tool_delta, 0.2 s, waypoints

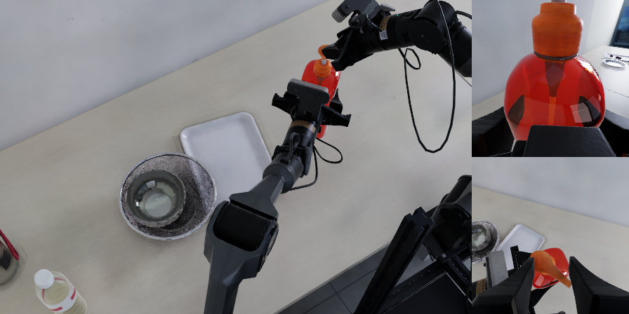R 184 815 735, -55 71 45, 64 0 77, 44. L 167 963 738, 32 19 93, 94 0 -33, 68. Camera 1194, -1 86 51, 100 1 0

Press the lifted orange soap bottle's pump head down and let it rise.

R524501480499510501541 L461466481499489501486
